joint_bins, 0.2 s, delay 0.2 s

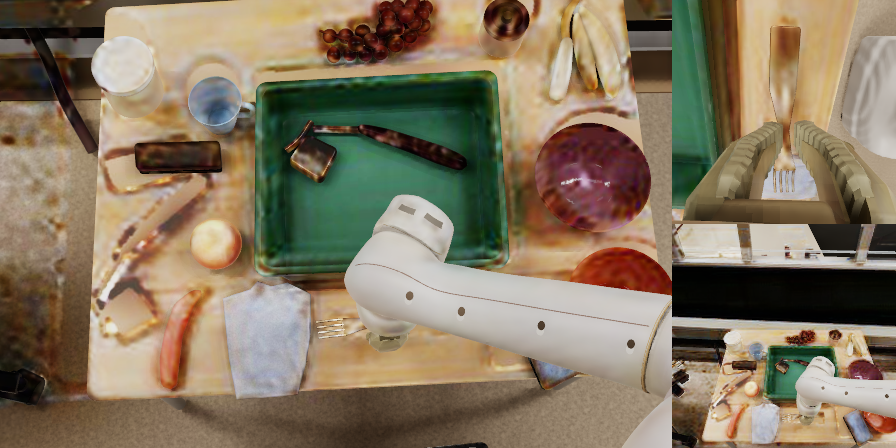R joints -32 42 71 108 -42 61 -35, 381 -106 87, 0 0 -100, -100 -3 0, 17. Camera 154 -20 1323, 28 -3 -96, -10 -99 0

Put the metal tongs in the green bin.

132 130 125 121 129 131 128 0
